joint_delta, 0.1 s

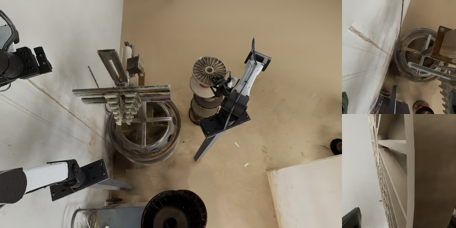R joints -53 186 65 76 -67 49, 308 -462 707, 90 33 -27, -26 -8 -96, 69. L joints -16 76 98 -84 -7 -13, 269 256 1265, 48 -1 -88, -2 -100 0, 98. Camera -181 10 1721, 36 -15 -92, -38 -93 0

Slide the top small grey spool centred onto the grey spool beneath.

R510497499493520500499
